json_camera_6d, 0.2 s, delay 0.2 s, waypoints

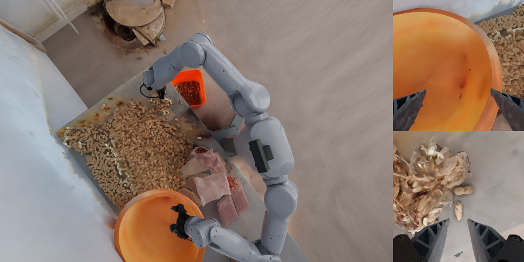R -208 -248 1223, 0 4 100, -15 -99 4, 23. L -104 405 931, -57 15 81, -18 -98 6, 83. Camera 1255, 0 -4 -100
{"right": {"position": [-0.208, -0.248, 1.223], "rotation": [-0.988, 0.153, -0.003, -0.153, -0.987, 0.043], "gripper": 0.023}, "left": {"position": [-0.104, 0.405, 0.931], "rotation": [-0.801, 0.116, -0.587, -0.183, -0.982, 0.056], "gripper": 0.083}}

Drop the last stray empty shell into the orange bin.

{"right": {"position": [-0.208, -0.248, 1.233], "rotation": [-0.989, 0.151, -0.005, -0.151, -0.987, 0.045], "gripper": 0.024}, "left": {"position": [-0.104, 0.405, 0.931], "rotation": [-0.801, 0.116, -0.587, -0.183, -0.982, 0.056], "gripper": 0.083}}
